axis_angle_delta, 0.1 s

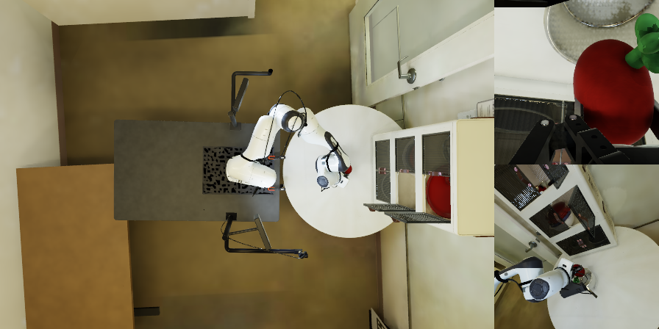R 599 11 157, 63 17 -76, -25 97 1, 62. Camera -9 73 2016, -1 -2 -100, 100 1 -1

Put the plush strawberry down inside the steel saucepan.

position: -0.2 -0.2 -3.2; rotation: -0.79 0.60 0.06 0.4; gripper: 2.1
